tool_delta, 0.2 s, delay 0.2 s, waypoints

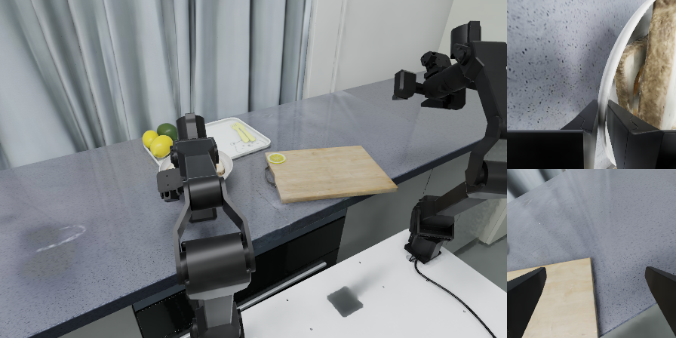R 421 327 825, -22 65 73, 97 24 7, 85. L -133 480 637, -14 77 63, -17 -64 75, 5. Camera 545, 0 55 83, 100 0 0

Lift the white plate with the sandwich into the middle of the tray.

R500500499500499499500 L468573562502494505495
